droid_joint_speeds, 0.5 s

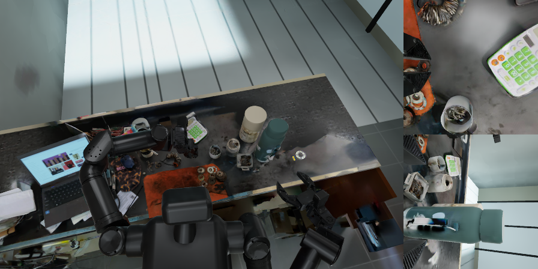R joints 41 -11 -73 -139 -42 33 64, 270 -434 226, 89 39 -24, 41 -91 0, 103. L joints 78 152 74 -99 174 17 62, 437 -19 93, 7 -22 -97, 0 -98 22, 18. Camera -93 -48 1276, 48 -2 -87, -3 -100 0

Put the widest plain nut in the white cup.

[0.00, 0.00, 0.00, 0.00, 0.00, 0.00, 0.00, 0.00, 0.28, 0.63, 0.26, 0.96, -0.10, 0.29, 0.00, 0.96]
